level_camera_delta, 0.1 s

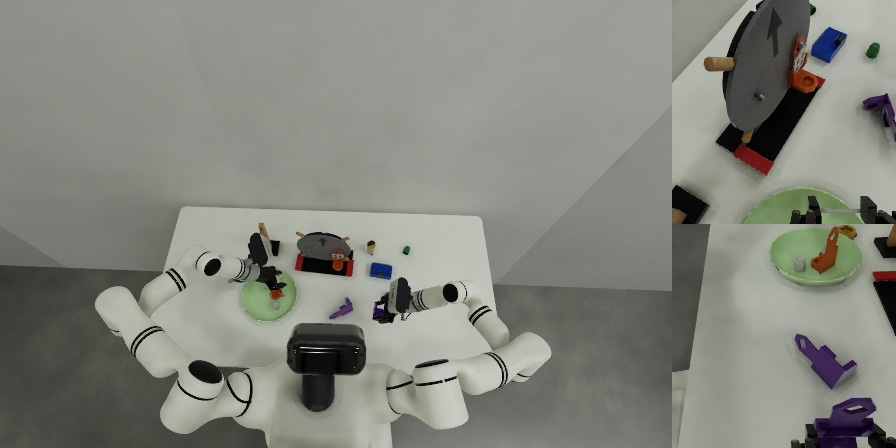R 127 1225 363, -57 82 9, 15 0 99, 46. L -190 1160 448, 45 87 18, 39 -1 -92, 37. Camera 1330, -1 87 49, 100 1 0

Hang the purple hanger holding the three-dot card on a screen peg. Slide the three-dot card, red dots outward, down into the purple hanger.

R443500511501504500454 L556477483500521499463
